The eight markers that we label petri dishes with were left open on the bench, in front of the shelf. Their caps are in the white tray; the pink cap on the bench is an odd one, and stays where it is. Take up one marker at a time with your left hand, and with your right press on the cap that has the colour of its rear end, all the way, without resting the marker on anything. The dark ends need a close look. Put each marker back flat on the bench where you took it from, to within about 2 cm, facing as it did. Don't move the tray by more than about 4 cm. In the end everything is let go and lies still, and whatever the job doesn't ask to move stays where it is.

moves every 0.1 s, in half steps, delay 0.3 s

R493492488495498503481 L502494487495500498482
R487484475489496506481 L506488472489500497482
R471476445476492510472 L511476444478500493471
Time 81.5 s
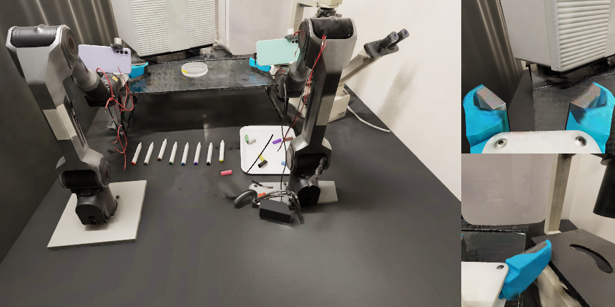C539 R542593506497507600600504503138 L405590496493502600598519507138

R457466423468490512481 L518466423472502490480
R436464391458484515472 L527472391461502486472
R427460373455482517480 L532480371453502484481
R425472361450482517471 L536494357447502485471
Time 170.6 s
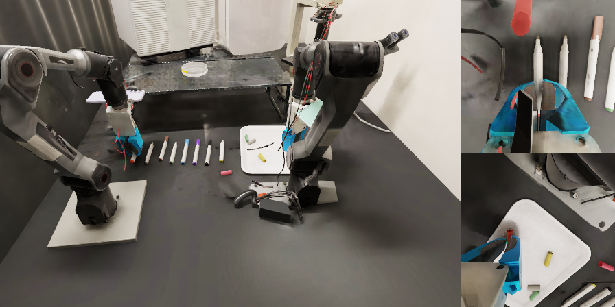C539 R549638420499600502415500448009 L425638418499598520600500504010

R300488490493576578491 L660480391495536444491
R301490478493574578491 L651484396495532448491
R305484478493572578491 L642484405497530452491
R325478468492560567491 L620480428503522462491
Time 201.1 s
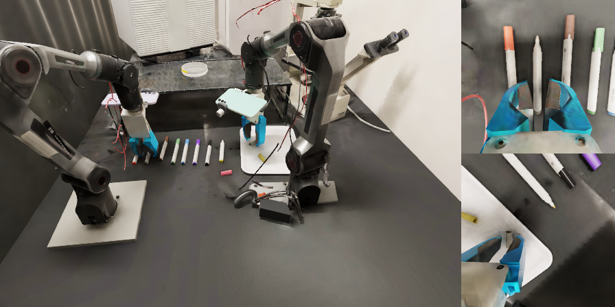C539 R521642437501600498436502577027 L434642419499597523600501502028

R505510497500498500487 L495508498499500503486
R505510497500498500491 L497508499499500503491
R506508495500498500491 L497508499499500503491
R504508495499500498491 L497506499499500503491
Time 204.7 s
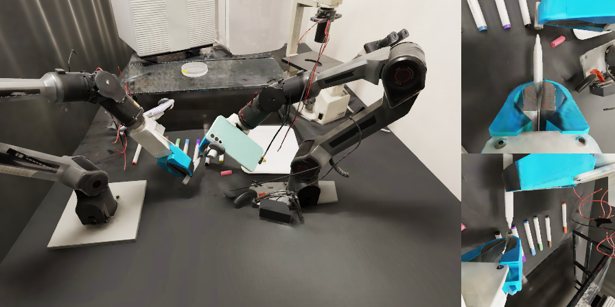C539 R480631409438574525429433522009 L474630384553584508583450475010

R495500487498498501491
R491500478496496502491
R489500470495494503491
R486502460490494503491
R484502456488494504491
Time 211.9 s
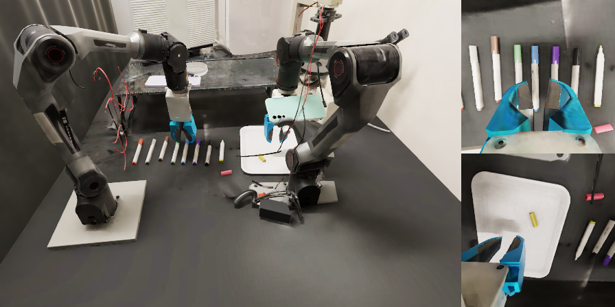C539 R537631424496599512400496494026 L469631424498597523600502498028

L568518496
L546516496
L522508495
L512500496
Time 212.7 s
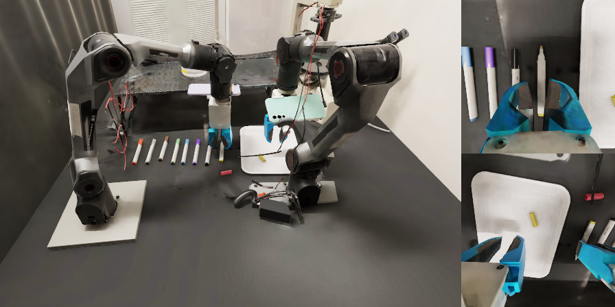C539 R537631424496599512400496494026 L493637425498597522600503498028

L499498498
L500498500
hold
hold
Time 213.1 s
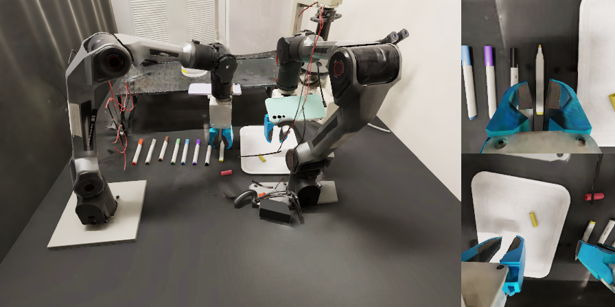C539 R537631424496599512400496494026 L493637424498597523600503498028

L500510500
L500520500
L500532500
L499542498
L498540496
L495536496
L497526495
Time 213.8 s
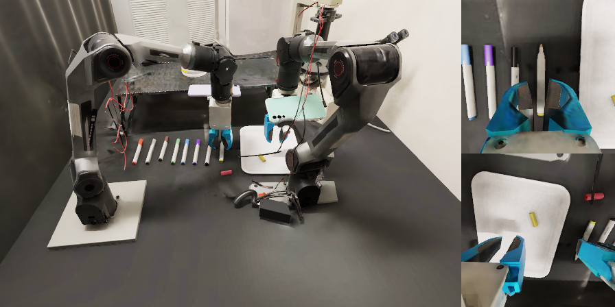C539 R537631424496599512400496494026 L493638424497597523600503499028

L498518496
L501514497500500500473
L499514498500500500473
L499512498498500501486
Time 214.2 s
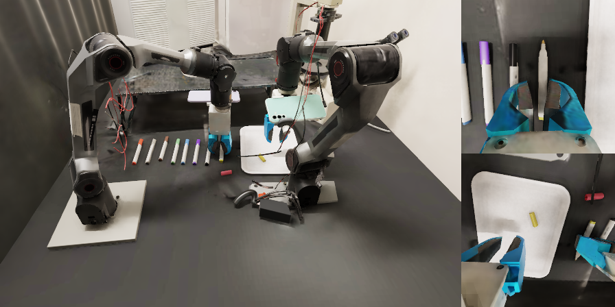C539 R537631424496599512400496494026 L492642424497597523600503499028

L499512498498502501491
L499510498498502501491
L499510498498500501491
R493502495502542508500 L499486498
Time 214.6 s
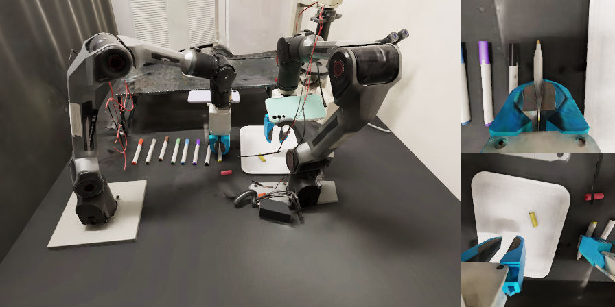C539 R537631424496599512400496494026 L493642424497597523600503499010

R484502490504584516500 L499460498
R483504489500620522500 L483436468497508486491
R482506487497632524500 L469416437494514471491
R485506488494634523500 L451430393491524453491
R483506489492634524500 L443454370488528439491
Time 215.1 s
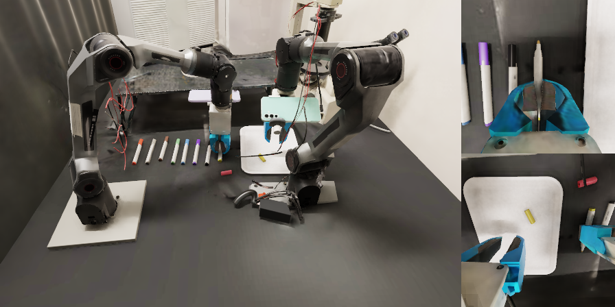C539 R536631424495599514402493520026 L493641423498597523600503498010

R485506488490636523500 L446476366492528437491
R485508488489636522500 L454482373493526440491
R483508489487636518500 L467482398497520452491
R482506491487634518500 L476482415499516460491
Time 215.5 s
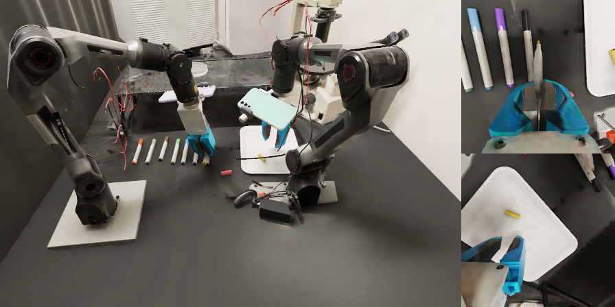C539 R534631422495599515443485581026 L482633406523596515597479486010

R480506492488634515500 L486482439501510472491
R480506492487636514500 L491484453501508481491
R477506491488636511500 L497484472499504489491
R477508491487636509500 L501486484499504494491
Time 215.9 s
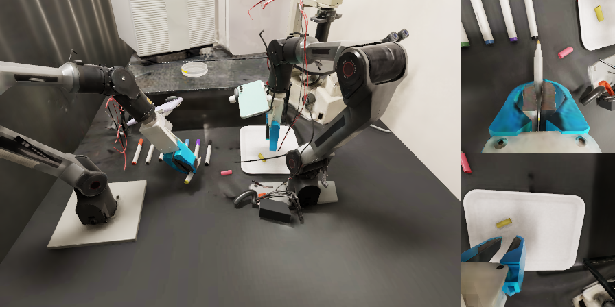C539 R533632420497599511515490598026 L474632389548587509587455478010

R478514489484610504500 L504486491
R481520490480582497500 L505488493
R485514492487544496500 L505488493
R490508494492522497500 L505488493
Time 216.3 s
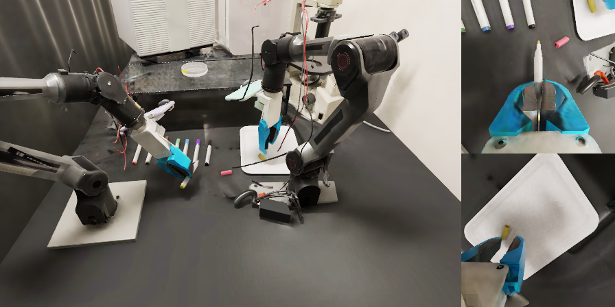C539 R531634418500600505578497562026 L473632385552585508584451475010

R495502494497508499500 L503490494
R497502495 L504492498
R497502495 L503492501
R497500495 L504494503
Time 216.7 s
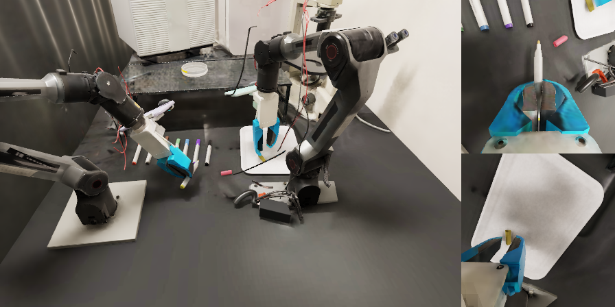C539 R529636418502600499592498539026 L473631384553585507583450475010

R497500495 L504494503
R498502496 L502496504
L502498504
hold
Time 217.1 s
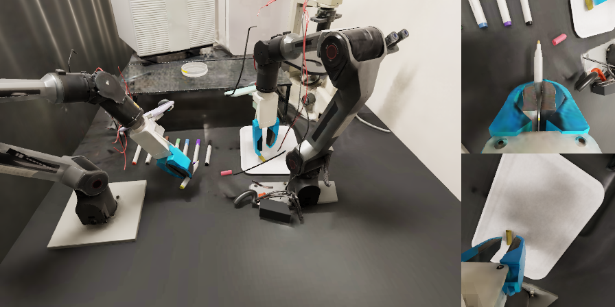C539 R528636418502600499592498539026 L473631383553584507583450475010

hold
R496512488500498500500
R492522477500496500500
R493532479
R497536490
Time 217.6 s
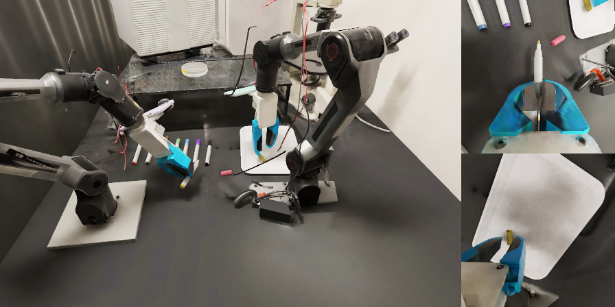C539 R528636417503600499592498539026 L474630384553584507583450475010

R499532498
R502530499
R501522497
R502514499
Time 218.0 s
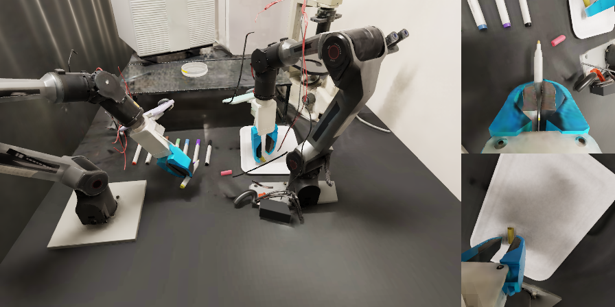C539 R528640414503600497592498540026 L474630384553584507583450475010

R502510499500500500474
R500510500500500500474
R502508499500500500487
R502508499500500500491
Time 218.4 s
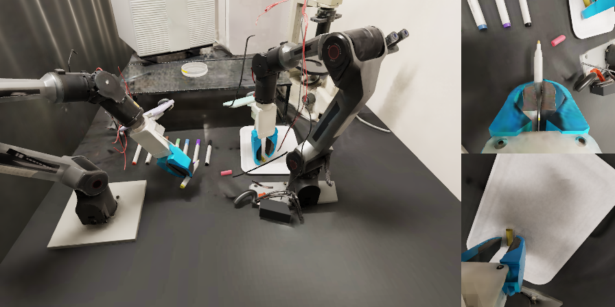C539 R528642414503600498592498540020 L474630384553584507583450475010

R502508499500500500491
R502506499500500500491
R502506499
R502506499
R502480499501498502491
R502454499501494502491
R478434498512454514491
R457418500525414525491
R434436499528382528491
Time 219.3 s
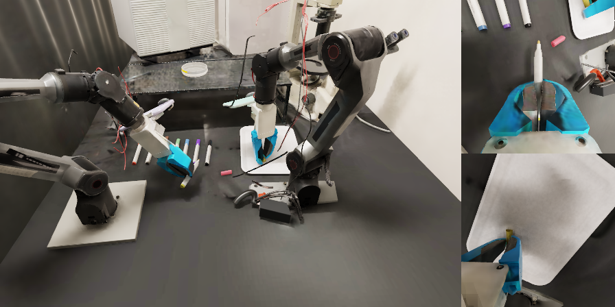C539 R528642414502600498591498540009 L474630384553584507583450475010

R424454497526370525491
R420472494533368521491
R419478500544370524491
R418482502556372525491
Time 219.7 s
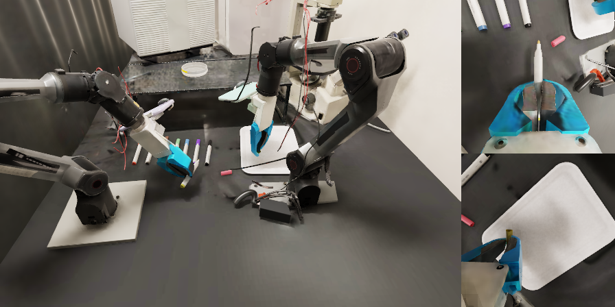C539 R521634414489599506566503575009 L474630384553584507583450475010

R420484502564374523491
R418484502571378519491
R416484503576382516491
R409484503583386513491
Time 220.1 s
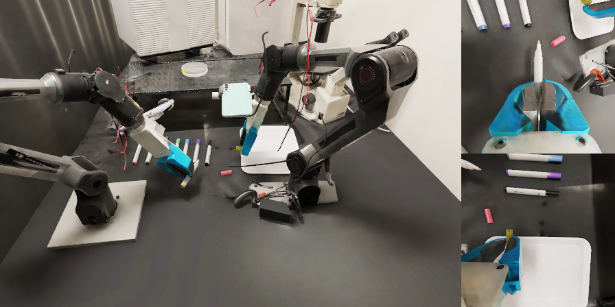C539 R509632413470595512500488599009 L474630384553584507583450475010

R403482501590390512491
R401482493580412510491
R401482488565432509491
R420482485540462508491
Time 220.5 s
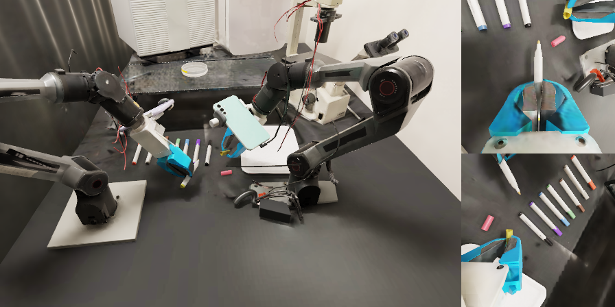C539 R496633411451585519444452567009 L474630384553584507583450475010

R441484490523484506491
R466488495509496504491
R481488503505500504491
R488484507505498504491
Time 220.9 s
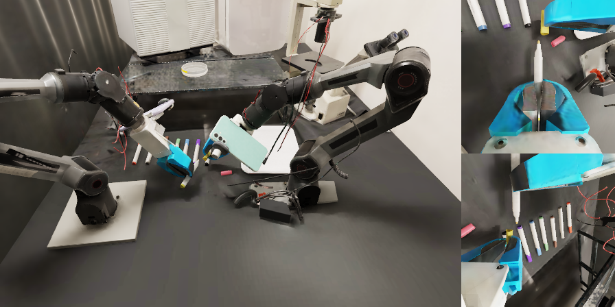C539 R482632408439576524428435525009 L474630384553584507583450475010

R489484506505498504491
R489484506505498504491
R489486506505498504491
R492486506
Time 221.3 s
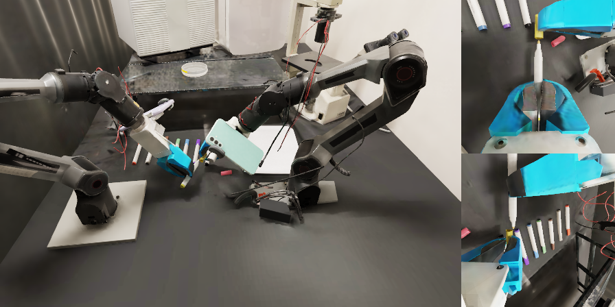C539 R480633407439576525428435523009 L474630384553584507583450475010

R494490505
R496494502
R496494502
R496496502
R496496502
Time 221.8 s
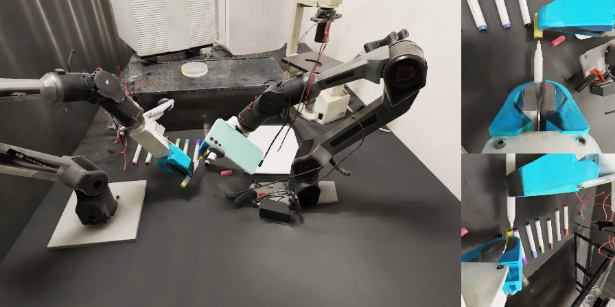C539 R480632407439575525428434522009 L474630384553584507583450475010

R498496501
R498496501
hold
hold
hold
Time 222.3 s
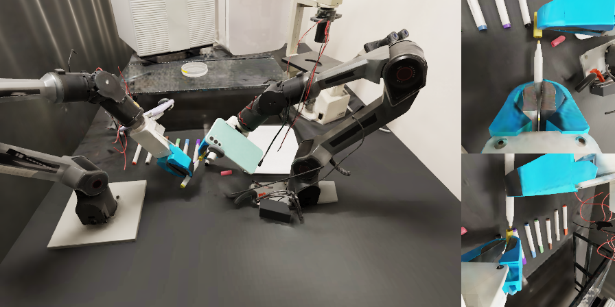C539 R479632407438574525429433522009 L474630384553584507583450475010

hold
R498500492
R495500487498498501491
R492502480494498501491
R491502473492498502491
R487500462490496503491
R486500456490494503491
R486502456490494503491
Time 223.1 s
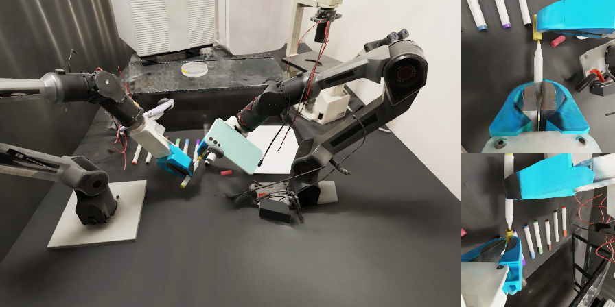C539 R478631406438574524429433521009 L474630384553584507583450475010

R487500457490494503491 L504496507
R491500471492498502491 L503496510
R493498483495500503491 L503496510
R495498487 L504496512
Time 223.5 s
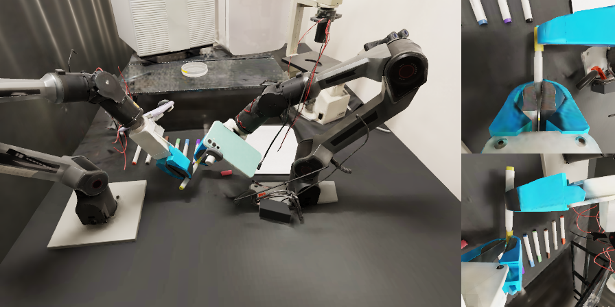C539 R477632400436575519428433521009 L473631382553585506583450476010

R496500488 L505496509
R496500488 L505496509
R497500490 L503496510
R497500490 L503496510
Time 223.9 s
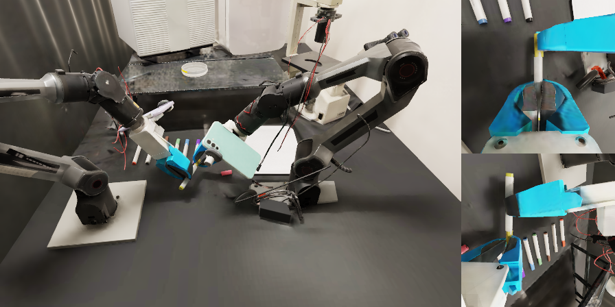C539 R476632399436575518429434523009 L473631382553585505583450476010

R496500493 L503496510
R496500493 L505496509
R497500495 L503496510
R497500495 L503494510
R498498496 L503494510
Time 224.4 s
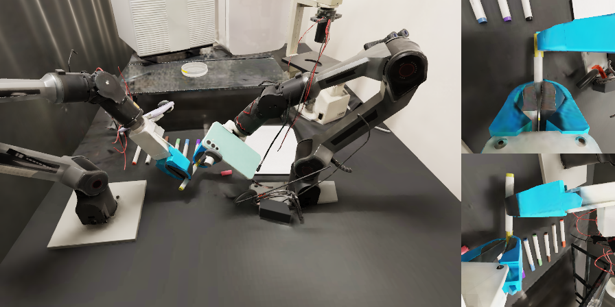C539 R476632398436575518429434523009 L473631382553585505583450475010

L503496510
L504496512
L504496512
R501498511502502499491 L504494512
R505498522504504500491 L504496512
R504498520504502500518 L504496512
R505500518504502498518 L503496510
R505500513502502499514 L502496504
R508504516 L489514465488504504491
R511506517 L482524448482506509491
